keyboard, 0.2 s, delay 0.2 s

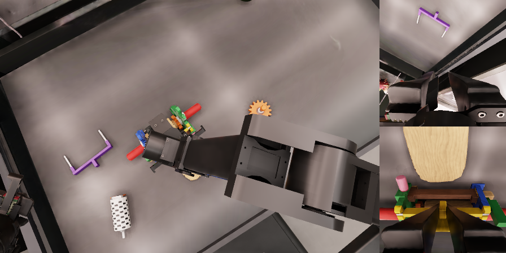R -48 702 83, -19 95 25, -79 0 -61, 10. L -317 457 -52, -32 88 34, -41 20 -89, 23. Camera 767, -1 98 19, 100 1 0

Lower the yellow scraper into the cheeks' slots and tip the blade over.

R> f4 x10
